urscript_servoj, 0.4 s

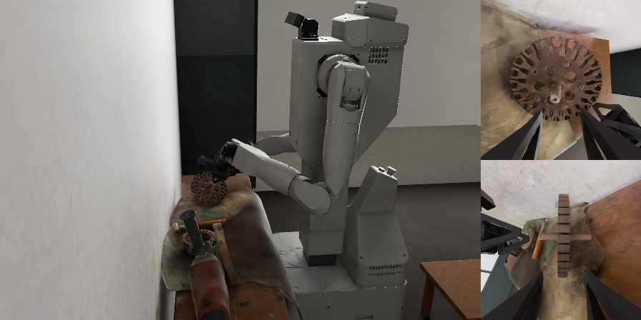R joints 30 -18 -14 105 -47 -40 40, 393 -277 94, 66 69 -29, 26 -58 -77, 47. L joints 8 12 -43 -106 92 40 -55, 448 -149 132, 31 -57 -76, -11 -81 57, 45. Camera 547 1797 919, -10 -93 -34, -99 11 0
servoj([0.5196, -0.3161, -0.2476, 1.8269, -0.8192, -0.6908, 0.7034]) # right
rq_move(122) # right
servoj([0.1431, 0.2150, -0.7531, -1.8496, 1.5997, 0.6995, -0.9571]) # left
rq_move(126) # left

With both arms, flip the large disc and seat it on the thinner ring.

servoj([0.5186, -0.3160, -0.2476, 1.8265, -0.8206, -0.6916, 0.7034]) # right
rq_move(118) # right
servoj([0.1448, 0.2176, -0.7514, -1.8509, 1.5967, 0.6972, -0.9654]) # left
